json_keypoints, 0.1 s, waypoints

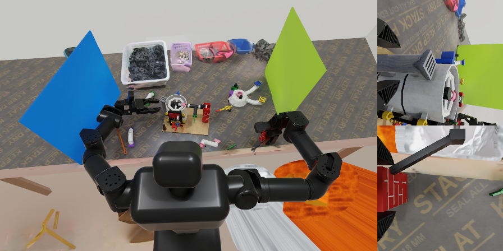R 363 -489 52, -1 8 -100, 99 16 0, 66. L 595 144 97, 22 -94 -25, -97 -23 1, 50. Camera -167 -34 1178, 49 0 -87, -3 -100 -1
{"right": {"points": [364.1, -498.2, 172.0, 320.8, -496.0, 52.2, 405.2, -482.3, 52.5]}, "left": {"points": [568.5, 257.2, 127.9, 561.1, 136.2, 97.7, 628.9, 152.3, 96.9]}}

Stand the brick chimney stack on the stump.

{"right": {"points": [364.2, -498.4, 171.9, 351.3, -491.3, 52.3, 374.8, -487.6, 52.3]}, "left": {"points": [568.6, 256.7, 127.5, 561.3, 135.6, 97.3, 628.9, 151.8, 96.4]}}
